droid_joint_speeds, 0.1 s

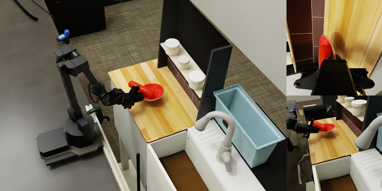R joints 14 -4 75 0 -43 91, 250 59 44, 87 16 -47, -45 -12 -88, 5. Camera -106 -815 1030, 27 64 -72, 92 -39 0

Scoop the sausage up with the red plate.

[0.02, 0.22, 0.22, -0.01, -0.46, 0.06, 1.00]
